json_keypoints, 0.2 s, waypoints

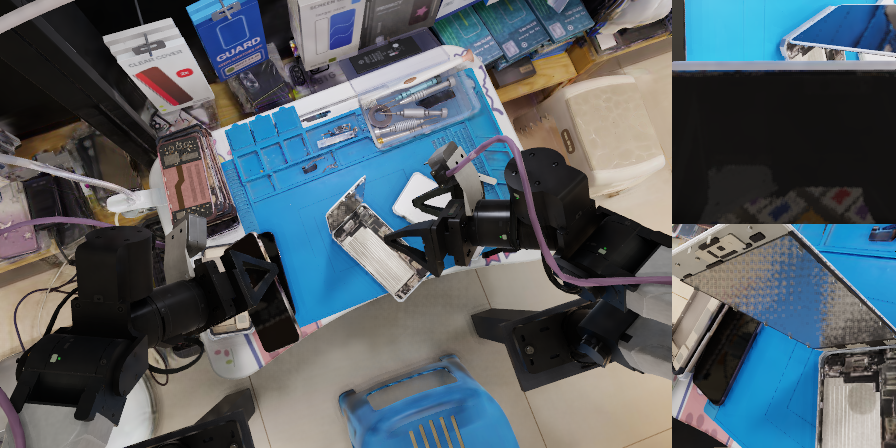R 222 -99 139, 37 76 -54, 44 -65 -62, 89. L 208 122 146, 10 -66 -74, 7 -74 67, 75. Camera 156 23 745, 15 -5 -99, -30 -95 0
{"right": {"points": [178.5, -190.3, 203.4, 198.4, -63.7, 172.3, 246.4, -135.0, 104.8]}, "left": {"points": [195.4, 201.0, 235.3, 211.6, 86.4, 177.9, 204.5, 157.1, 114.2]}}

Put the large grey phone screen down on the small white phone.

{"right": {"points": [182.8, -175.3, 221.1, 201.1, -44.8, 215.4, 238.4, -99.9, 128.3]}, "left": {"points": [194.5, 195.8, 250.6, 218.7, 74.1, 225.4, 215.5, 115.0, 155.3]}}
